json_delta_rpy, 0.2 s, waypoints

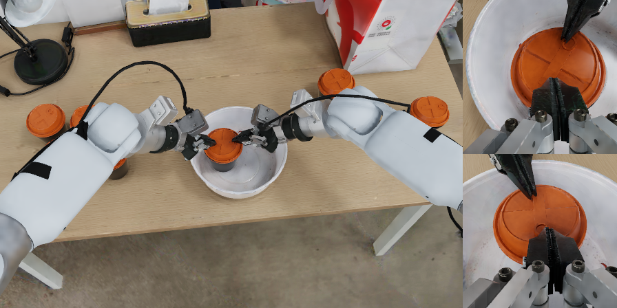R 655 -20 109, 26 73 -63, 94 -33 1, 0. L 654 32 108, 24 -62 -75, -94 -35 -1, 0. Camera 175 54 1004, 44 -6 -89, -13 -99 0

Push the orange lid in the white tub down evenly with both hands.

{"right": {"position": {"x": -2.7, "y": -1.1, "z": -7.9}, "rotation": {"roll": -0.5, "pitch": 0.9, "yaw": 0.0}}, "left": {"position": {"x": -4.7, "y": 2.1, "z": -7.9}, "rotation": {"roll": 0.6, "pitch": 0.8, "yaw": 0.1}}}
